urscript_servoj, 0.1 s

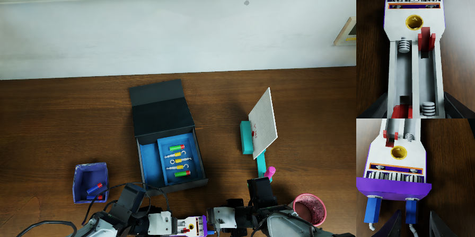R joints 7 88 23 -10 -43 -82, 205 -106 24, 10 71 -70, 99 2 17, 26. L joints -29 90 27 -6 34 55, 185 39 20, -2 -64 -77, -100 0 2, 44. Camera 60 -7 941, 47 0 -88, -3 -100 -1
servoj([0.1227, 1.5391, 0.4085, -0.1781, -0.7523, -1.4341]) # right
rq_move(191) # right
servoj([-0.5007, 1.5636, 0.4732, -0.1071, 0.5888, 0.9603]) # left
rq_move(146) # left

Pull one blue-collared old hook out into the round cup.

servoj([0.1334, 1.5602, 0.3854, -0.1419, -0.7508, -1.4067]) # right
rq_move(194) # right
rq_move(181) # left
